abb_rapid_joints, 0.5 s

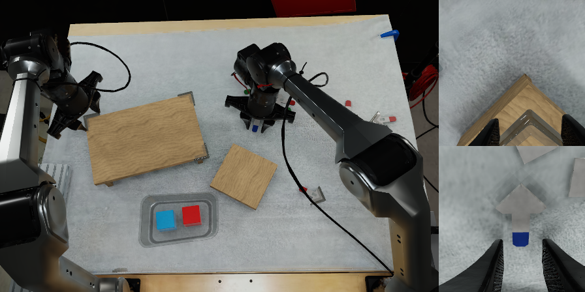R joints 31 129 -105 76 -8 34, 380 -26 25, -16 6 -99, -29 -96 -1, 29. L joints 12 104 -87 77 0 -59, 370 350 106, 1 -1 -100, 87 -49 1, 44. Camera 18 48 837, 36 2 -93, -1 -100 -2
T_ROB_R: MoveAbsJ [31.3,129.1,-105.4,75.8,-8.0,33.6], vmax, fine, tool0;
T_ROB_R: g_MoveTo 28.8;
T_ROB_L: MoveAbsJ [11.9,103.7,-86.7,77.0,-0.3,-58.8], vmax, fine, tool0;
T_ROB_L: g_MoveTo 43.8;

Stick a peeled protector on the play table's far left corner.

T_ROB_R: MoveAbsJ [29.5,121.9,-99.3,76.8,-7.4,33.6], vmax, fine, tool0;
T_ROB_R: g_MoveTo 29.1;
T_ROB_L: MoveAbsJ [15.8,109.3,-90.1,74.7,-0.2,-53.9], vmax, fine, tool0;
T_ROB_L: g_MoveTo 0.0;
